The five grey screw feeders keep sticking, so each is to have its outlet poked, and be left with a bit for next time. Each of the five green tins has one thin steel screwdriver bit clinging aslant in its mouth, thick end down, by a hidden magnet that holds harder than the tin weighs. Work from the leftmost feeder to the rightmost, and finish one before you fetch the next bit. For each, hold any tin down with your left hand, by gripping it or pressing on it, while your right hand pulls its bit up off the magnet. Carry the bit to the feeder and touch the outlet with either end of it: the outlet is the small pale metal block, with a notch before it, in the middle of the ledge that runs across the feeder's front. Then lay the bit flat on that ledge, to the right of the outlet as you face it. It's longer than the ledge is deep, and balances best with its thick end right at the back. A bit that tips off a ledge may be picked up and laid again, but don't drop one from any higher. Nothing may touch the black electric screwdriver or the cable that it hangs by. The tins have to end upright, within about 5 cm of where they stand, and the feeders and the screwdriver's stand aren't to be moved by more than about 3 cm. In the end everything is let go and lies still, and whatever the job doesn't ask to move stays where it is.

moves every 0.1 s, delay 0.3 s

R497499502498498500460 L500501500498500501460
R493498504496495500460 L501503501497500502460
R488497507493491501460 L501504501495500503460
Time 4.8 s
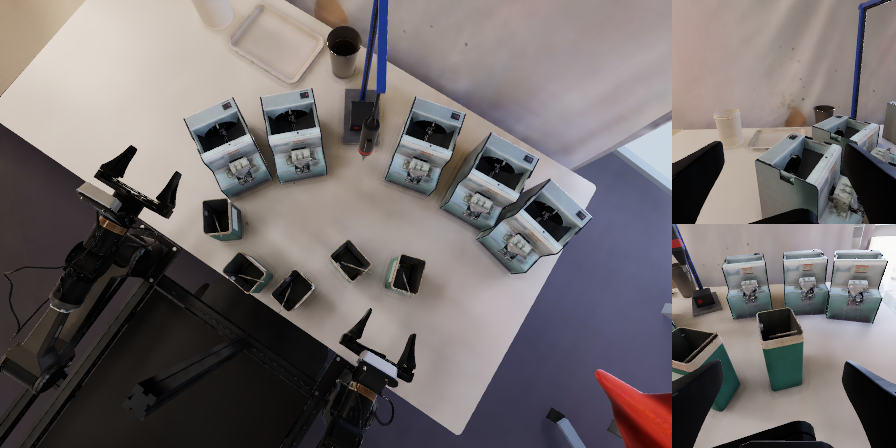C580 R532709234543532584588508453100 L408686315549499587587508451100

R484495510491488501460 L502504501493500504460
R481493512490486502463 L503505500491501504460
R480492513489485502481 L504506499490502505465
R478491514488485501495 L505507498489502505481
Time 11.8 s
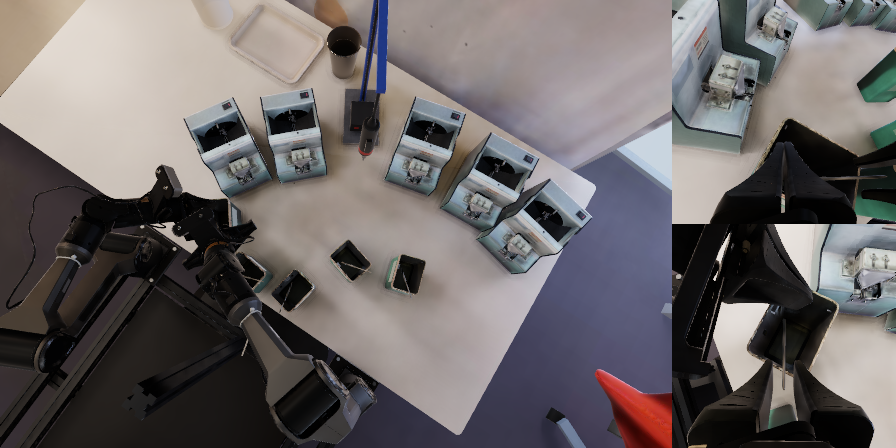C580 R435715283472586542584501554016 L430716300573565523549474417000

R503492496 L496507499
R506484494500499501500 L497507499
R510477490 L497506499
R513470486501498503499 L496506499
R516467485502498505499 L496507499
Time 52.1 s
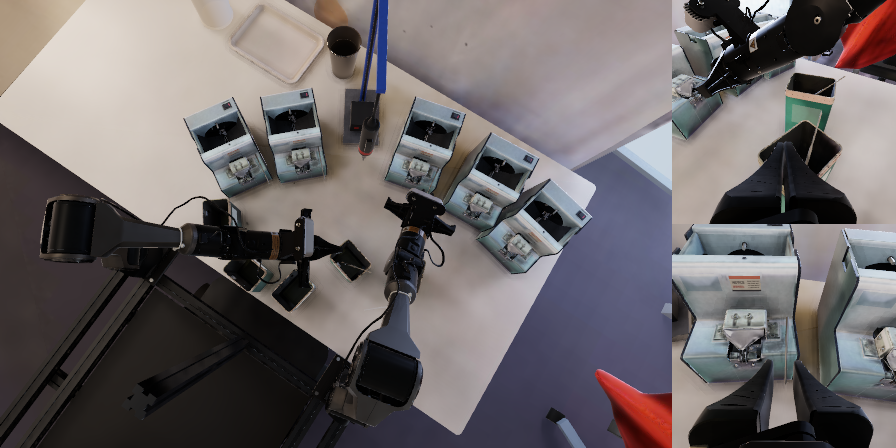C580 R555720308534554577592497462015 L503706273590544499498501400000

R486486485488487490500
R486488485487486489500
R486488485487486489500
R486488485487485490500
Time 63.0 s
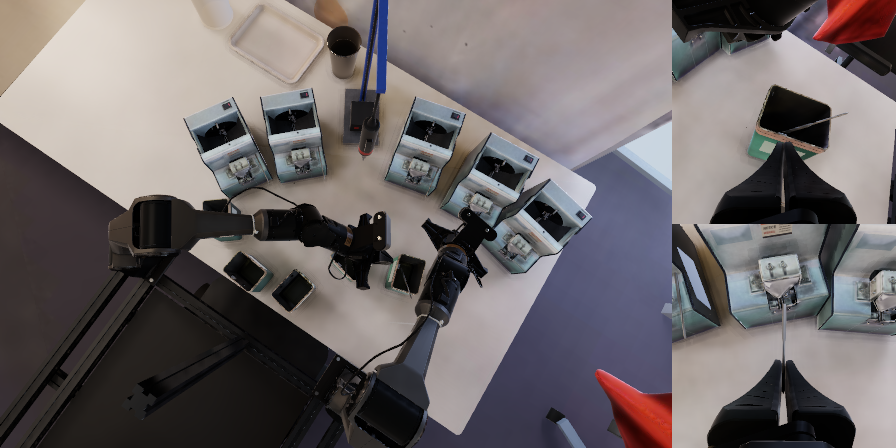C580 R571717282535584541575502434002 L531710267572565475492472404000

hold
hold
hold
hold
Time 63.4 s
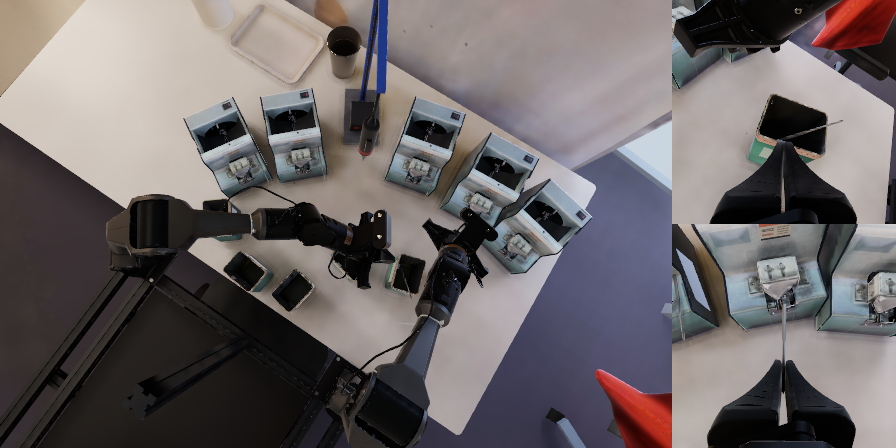C580 R572717282535584541575501434002 L532708268574563476492472404000

R506504508
R511509516501500499499
R513509520
R512508519
R508505513
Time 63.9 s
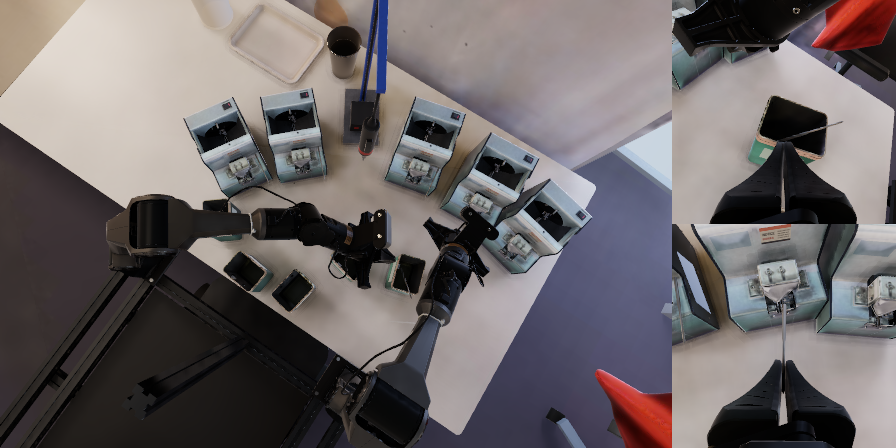C580 R573716283535584542575501434002 L532708268574563476492472404000

R504504508
R503503506
R503504506
R503504499
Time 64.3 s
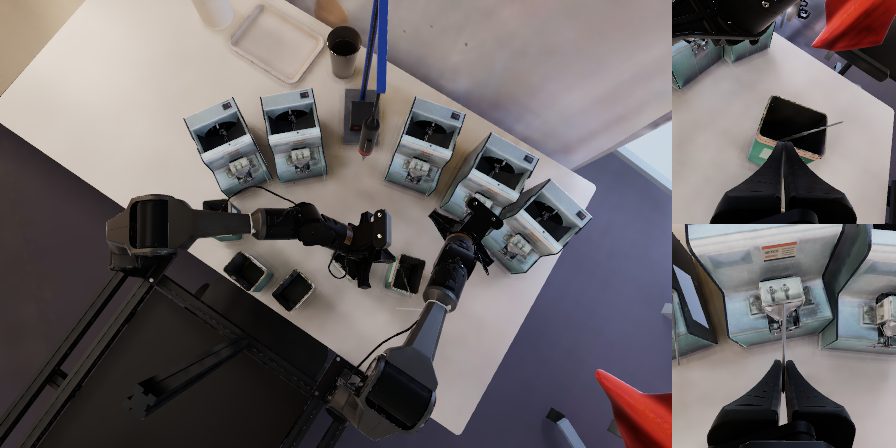C580 R576718288536584542575501434002 L532708268574563476492472404000

R502504491
R511506485503499498499
R519507481505499497499
R523507487506499496499
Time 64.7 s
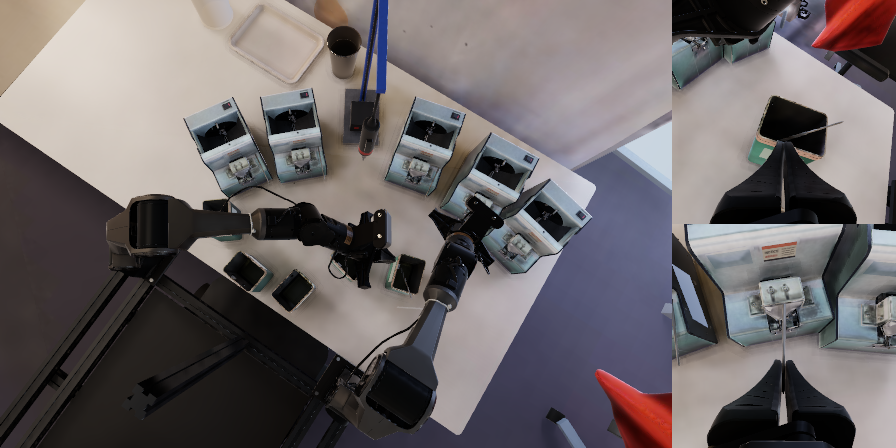C580 R576718288536584541575500434002 L532708268574563476492472404000

R524507495506499495499
R516505499505499497499
R510508505504499498499
R506510509503499499499
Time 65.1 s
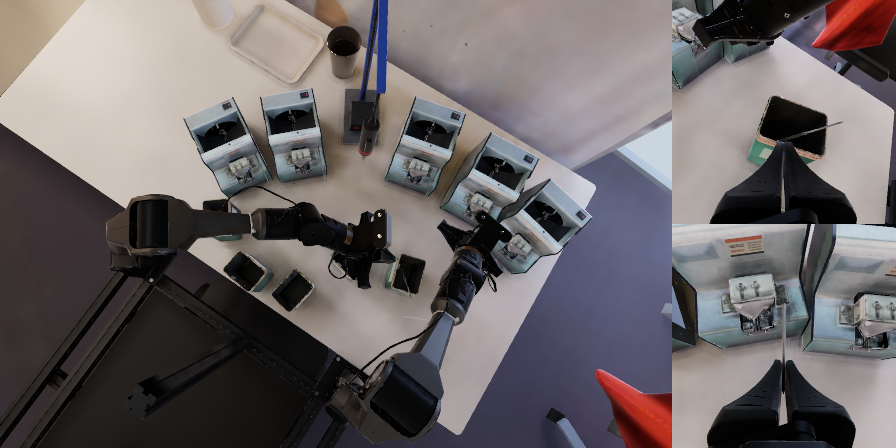C580 R583720283539580546576500435002 L532708268574563476492472404000

R505510511
R505508511502500499499
R503504508
R502504508
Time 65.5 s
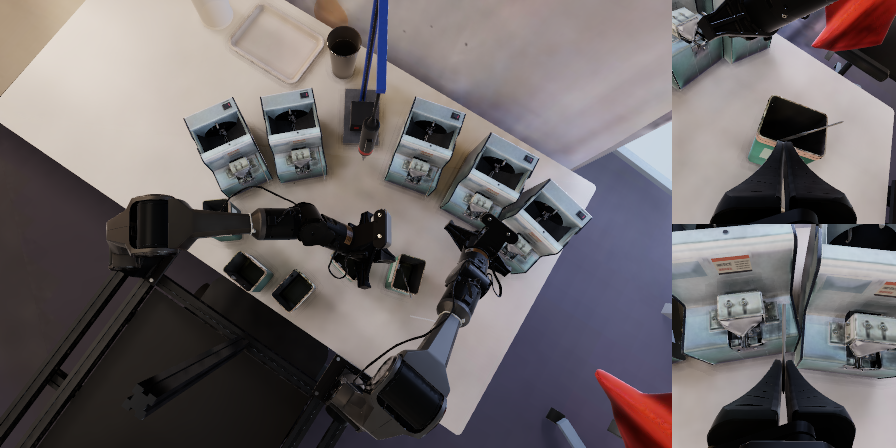C580 R587721285541576550577500437002 L532708268574563476492472404000

R502505508502500500499
R503506508
R502506506
R500506505
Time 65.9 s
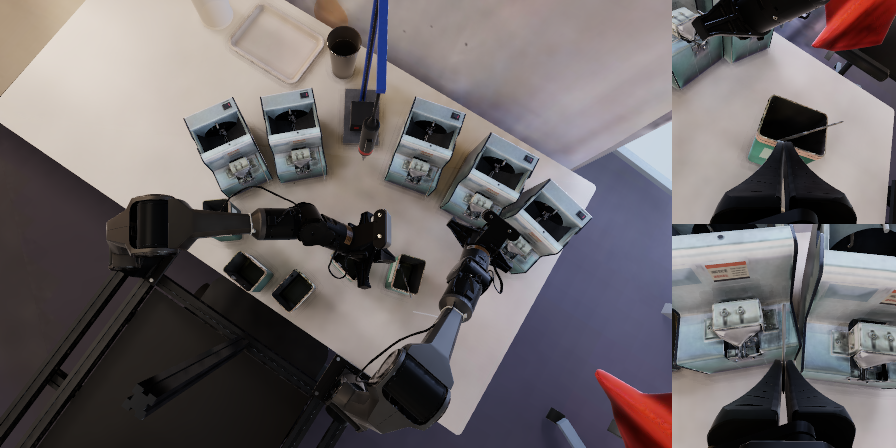C580 R589723287542575552577500437002 L532708268574563476492472404000

R499505503
R498505502
R498504502
R498504502
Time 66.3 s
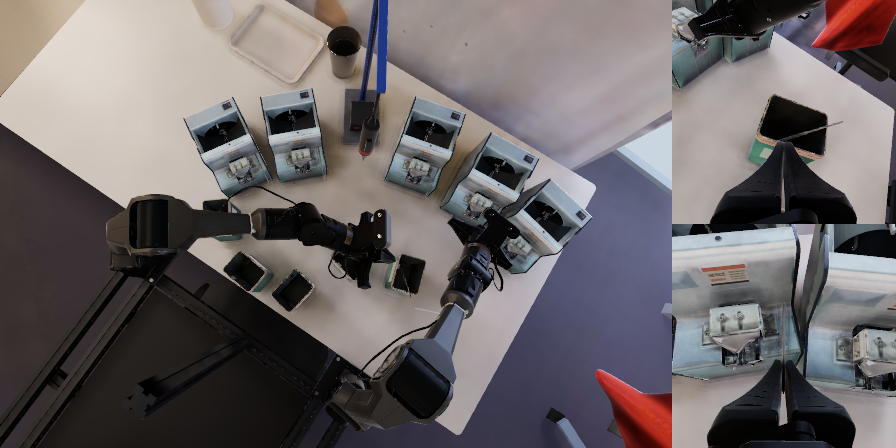C580 R590724289542574552578500437002 L532708268574563476492472404000

R498504501500500501514
R497504501500500501514
R497503501500500500509
R498503500
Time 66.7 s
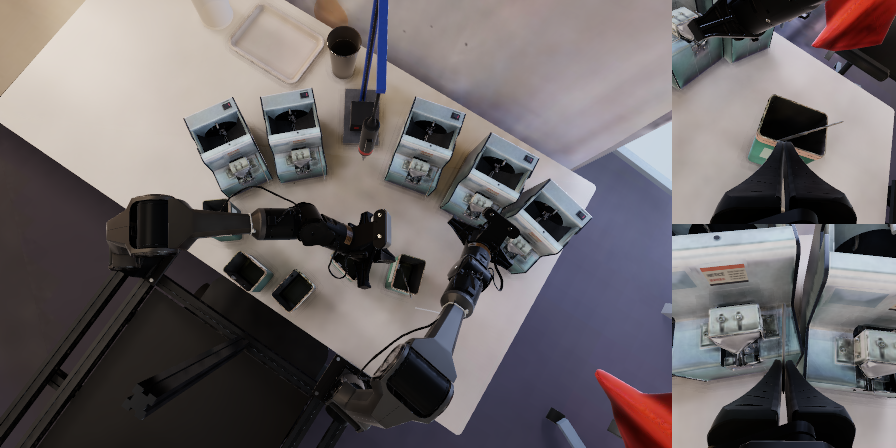C580 R591724289542574553578501437004 L532708268574563476492472404000

R499503499
R498503499
R498502499
hold
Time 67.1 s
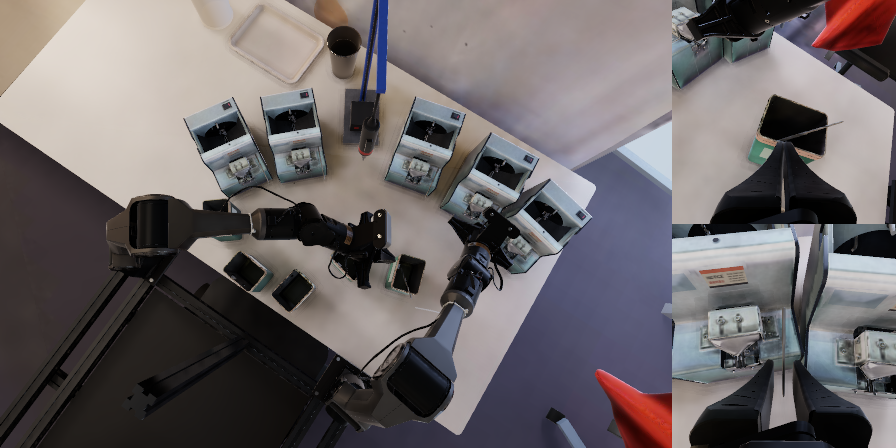C580 R591724289543573553577501436014 L532708268574563476492472404000

hold
hold
hold
R499493498 L501500500
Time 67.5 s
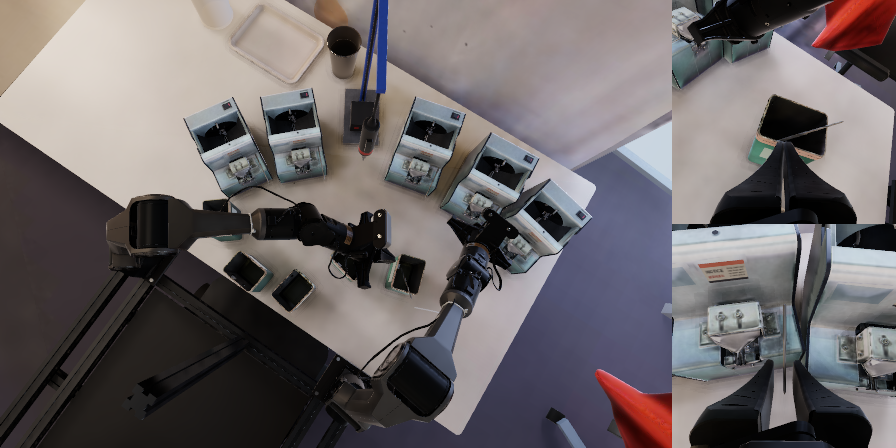C580 R590725289542574552577501436014 L532708268574563476492472404000

R498486497501499501500 L502500500
R495477493499497499500 L503500500
R491469490498494498500 L504500500
R487468484495491498500 L506500500501500499500
R483471479492489498500 L507500500
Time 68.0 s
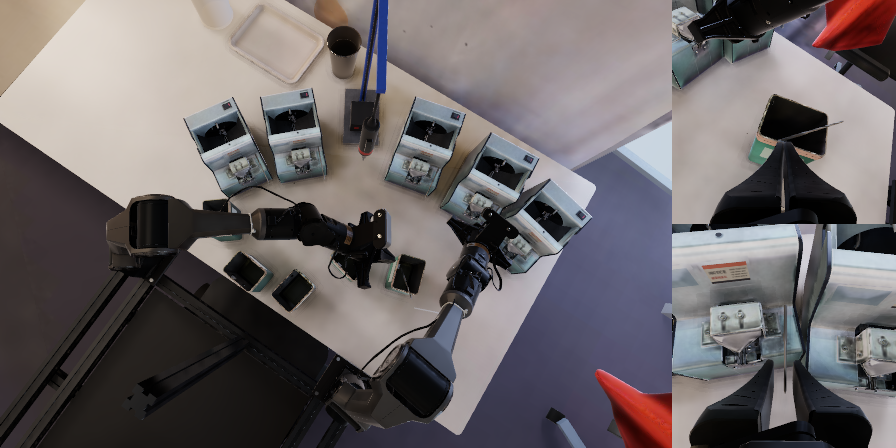C580 R590723289542574553578501437014 L532708268574563476493472404000

R477477474490487500500 L507501500
R472481471489485501500 L508500500500500498500
R469484468490484501500 L509500500
R467486467490483502500 L509500500
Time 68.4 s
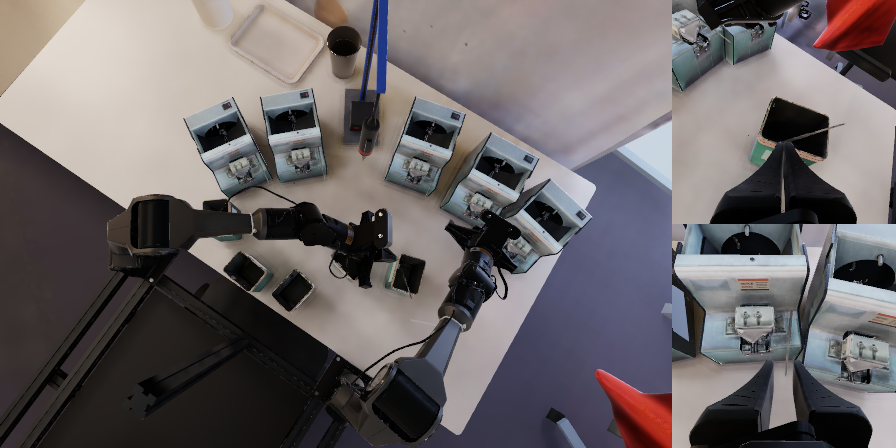C580 R586713285539575553584495446014 L532708268574563477493473404000

R476491476493488502500 L508499499
R475493477494487503500 L507499499
R472493474494486503500 L508500499
R474493476495487503500 L507500499
